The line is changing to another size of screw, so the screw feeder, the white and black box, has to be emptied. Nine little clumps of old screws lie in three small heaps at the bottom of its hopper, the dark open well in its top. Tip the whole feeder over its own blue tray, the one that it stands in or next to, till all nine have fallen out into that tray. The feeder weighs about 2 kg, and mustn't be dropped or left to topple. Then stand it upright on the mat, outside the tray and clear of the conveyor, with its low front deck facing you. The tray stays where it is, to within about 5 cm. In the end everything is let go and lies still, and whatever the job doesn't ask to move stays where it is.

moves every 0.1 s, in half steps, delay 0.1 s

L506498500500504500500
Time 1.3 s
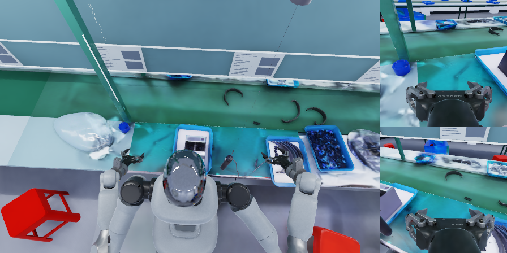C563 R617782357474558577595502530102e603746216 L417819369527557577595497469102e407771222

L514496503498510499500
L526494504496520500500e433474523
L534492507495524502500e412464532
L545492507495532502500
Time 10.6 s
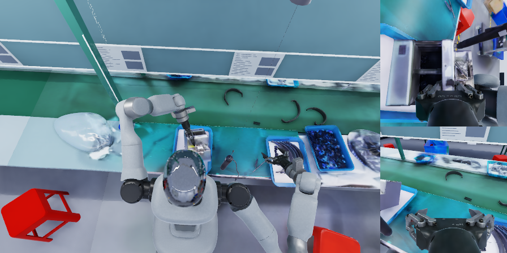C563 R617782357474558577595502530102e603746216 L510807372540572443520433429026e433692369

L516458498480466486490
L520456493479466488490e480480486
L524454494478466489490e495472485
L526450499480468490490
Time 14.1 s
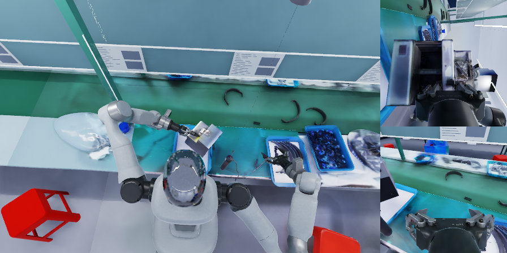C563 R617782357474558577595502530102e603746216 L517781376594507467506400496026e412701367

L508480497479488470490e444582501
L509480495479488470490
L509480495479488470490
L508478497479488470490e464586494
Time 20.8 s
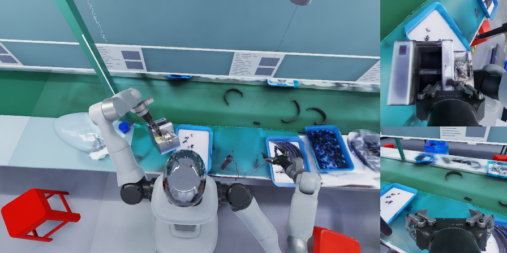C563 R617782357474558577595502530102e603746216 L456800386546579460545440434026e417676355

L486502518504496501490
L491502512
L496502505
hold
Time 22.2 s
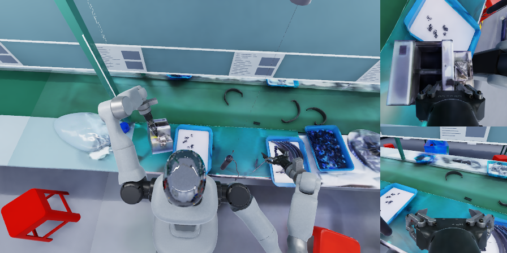C563 R617782357474558577595502530102e603746216 L448809389524586454528449419026e423680360

L493520502512524503490
L491516490516522502490
L489516483519520501490
L487514478520518497490e457472466
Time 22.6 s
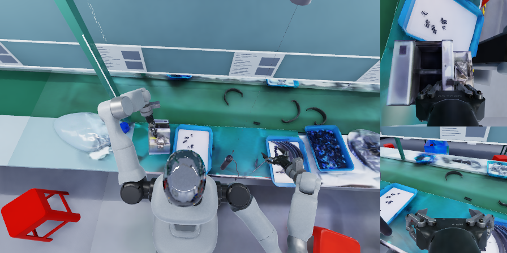C563 R617782357474558577595502530102e603746216 L447813389517591461515459410026e420679359

L484518474521516495490e448476462
L485520473522512494490
L487520473523512492490
L500500500500500500490
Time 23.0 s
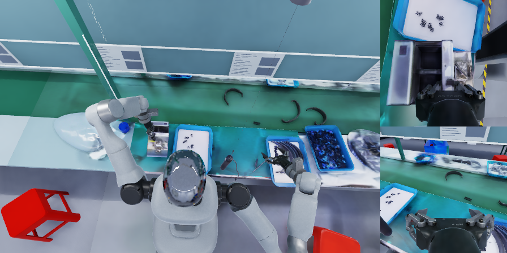C563 R617782357474558577595502530102e603746216 L444817384519594473505471404026e414675353

L500500500500500500490
L511498517
L503494519
L507484520
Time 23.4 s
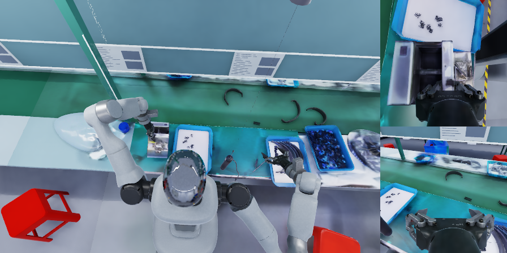C563 R617782357474558577595502530102e603746216 L445816384519594471505469405026e413675353

L508488524
L503494520
L497498512
L496500509
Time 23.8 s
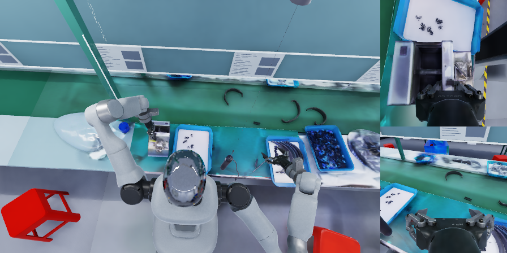C563 R617782357474558577595502530102e603746216 L446815386519594471505470405026e414674353

L496500509
L496500509
L497500507
L498500506
L499500504
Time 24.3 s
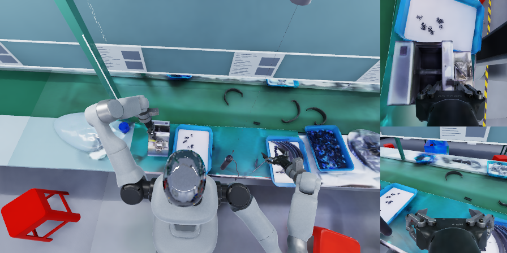C563 R617782357474558577595502530102e603746216 L446815387519594473505471404026e414674353

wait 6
L500502500
L500504500
L500506500
L499510497
L500512496503500499490
L498512493
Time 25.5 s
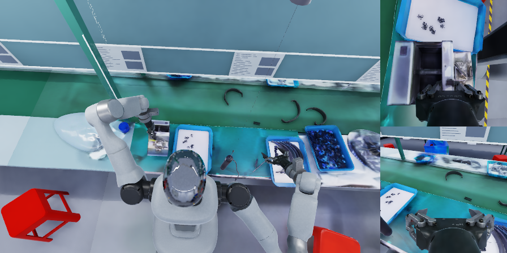C563 R617782357474558577595502530102e603746216 L446816388518595474505473404026e414675353

L496512488503502497490
L496514483504502495490
L494514483507502494490
L495516481509502495490
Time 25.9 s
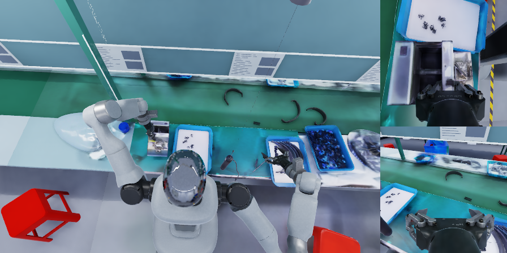C563 R617782357474558577595502530102e603746216 L444819387521595478503477403026e410674351

L494518478509502493490
L492518476510504491490
L491518475510504491490
L491518473510504491490
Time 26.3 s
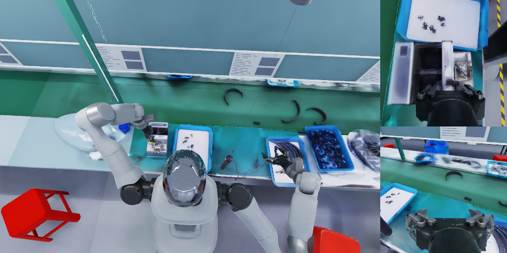C563 R617782357474558577595502530102e603746216 L442821385525596487500486401026e405674347

L492520476510504491490
L494518476509502493490
L497514480504502495490e469510486
L498512482504502495490e472510489
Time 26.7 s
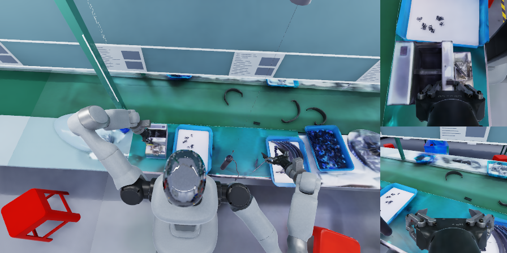C563 R617782357474558577595502530102e603746216 L440824383529595493497494400026e399675344

L498514484504502495490
L498514482504502495490
L498514484504502495490
L498514484504502495490
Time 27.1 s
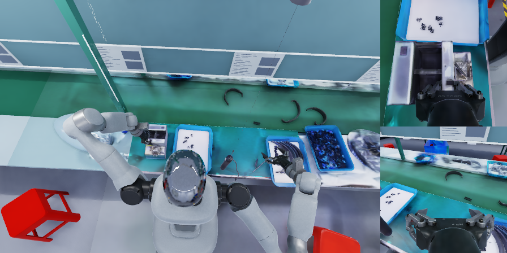C563 R617782357474558577595502530102e603746216 L439826382532595497496498400026e395676341

L498512484
L500510485501502496490
L501508486
L503508488
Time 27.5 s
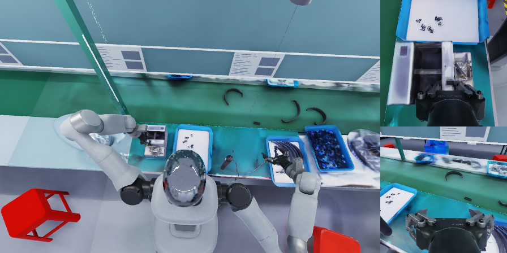C563 R617782357474558577595502530102e603746216 L439826381534594499495501400026e393677340

L503508488
L503508488
L503508488
L503506488
L503506488
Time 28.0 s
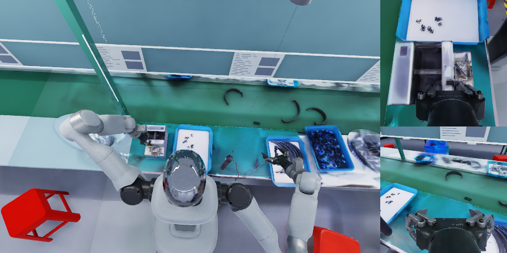C563 R617782357474558577595502530102e603746216 L439826381534594499494501400027e392677340

L502506490
L502506490
L502506490
L502504490
L502504490
L500506489
L502504490
L502504490
L502504490
L500502496
L500500500500500500490
L500500500500500500514
L500500500500500500509
L500500500500500500508
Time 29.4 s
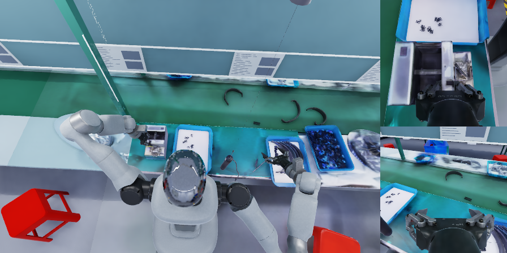C563 R617782357474558577595502530102e603746216 L439826381534594499494501400034e392677340

L496500500
L496500500
L496500499
L496502499
L494488500
L489476500
L482452502500500500516
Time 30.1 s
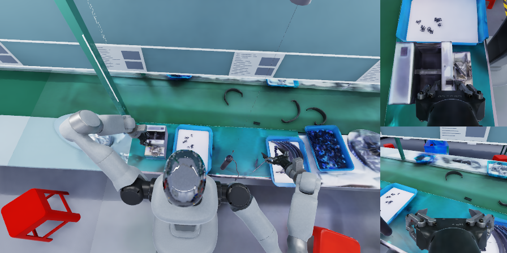C563 R617782357474558577595502530102e603746216 L438824381534594499494501400035e392674337

L477434499500500500516
L469412503502500501511
L465398501e478464414
L470414505e477478427
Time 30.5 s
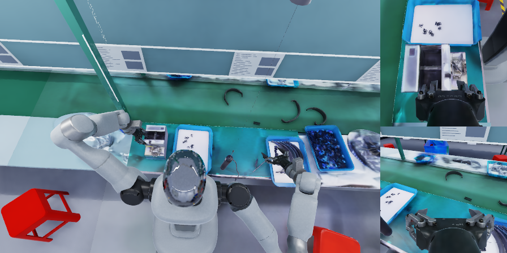C563 R617782357474558577595502530102e603746216 L432807380534594498493500400049e391668327

L477438508
L485470505
L494490504
hold
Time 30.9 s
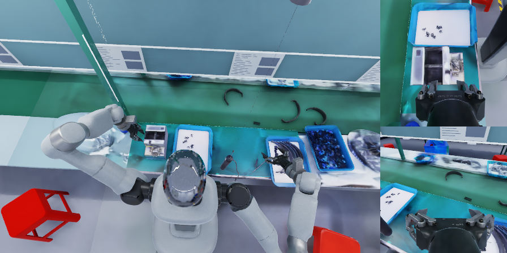C563 R617782357474558577595502530102e603746216 L429799381534594499494501400049e388666318

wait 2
Le476518491
Le453536482
L503498503e445544481
L503498503e445548481
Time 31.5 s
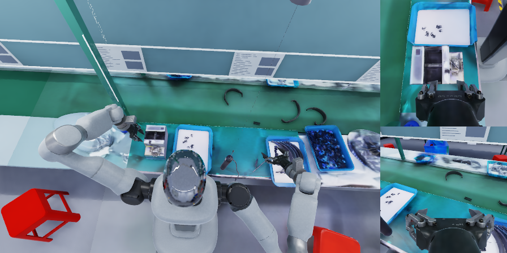C563 R617782357474558577595502530102e603746216 L429799381534594499494501400049e382670316

Le440558477
Le439566476
Le439572476
L499498504e440578477
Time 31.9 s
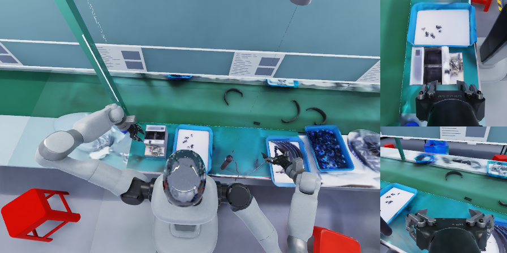C563 R617782357474558577595502530102e603746216 L429800381534594499493501400049e374679313

L499498504e442582477
L500498504e446584479
Le461566485
hold
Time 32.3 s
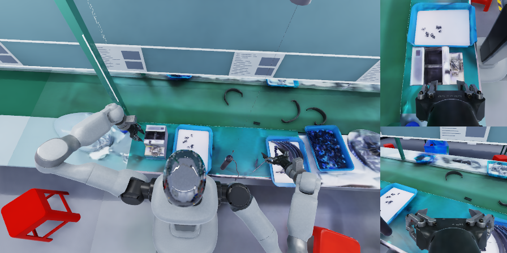C563 R617782357474558577595502530102e603746216 L430799381534594499493501400049e367689310

L496500500
hold
hold
hold
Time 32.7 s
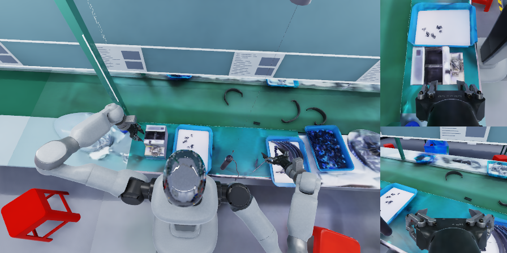C563 R617782357474558577595502530102e603746216 L429799381534594499494501400049e365692310

hold
hold
hold
hold
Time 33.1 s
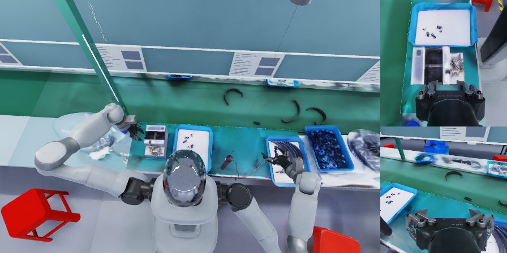C563 R617782357474558577595502530102e603746216 L429799381534594499494501400049e364693309

hold
hold
hold
hold
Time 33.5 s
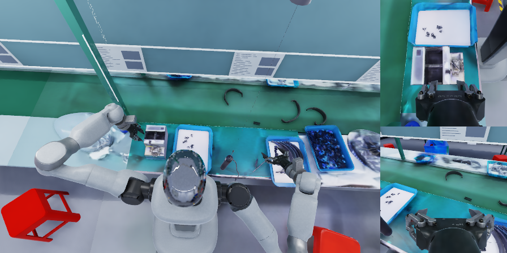C563 R617782357474558577595502530102e603746216 L429799381534594499494501400049e364693309

hold
hold
hold
hold
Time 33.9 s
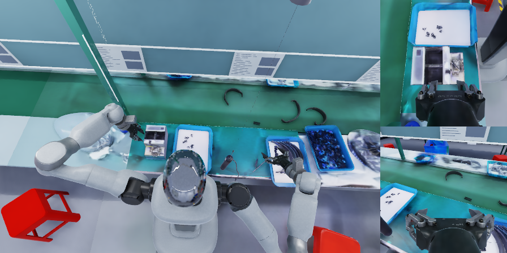C563 R617782357474558577595502530102e603746216 L429799381534594499494501400049e364693309

hold
hold
hold
hold
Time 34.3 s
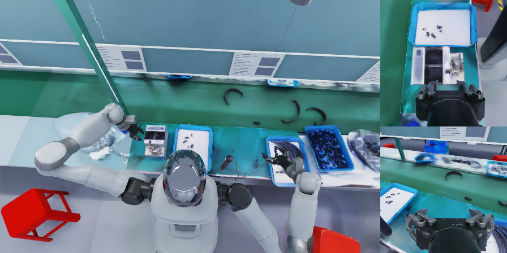C563 R617782357474558577595502530102e603746216 L429799381534594499494501400049e364693309

done
